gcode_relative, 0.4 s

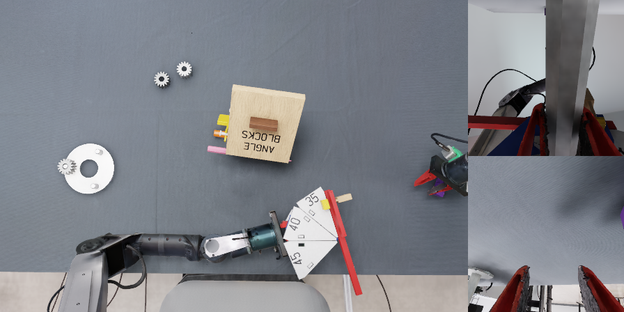R 293 -473 67, -35 39 -85, -56 -81 -14, 35. L 208 -165 103, 24 -97 0, 97 24 0, 24. Camera 279 0 995, 11 1 -99, -2 -100 -1

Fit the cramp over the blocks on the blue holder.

T1 G91 G1 X11.1 Y-59.5 Z1.2 A-10.4 B-3.2 C7.0 S35.6
T2 G91 G1 X0.0 Y0.0 Z0.0 A0.0 B0.0 C0.0 S0.1
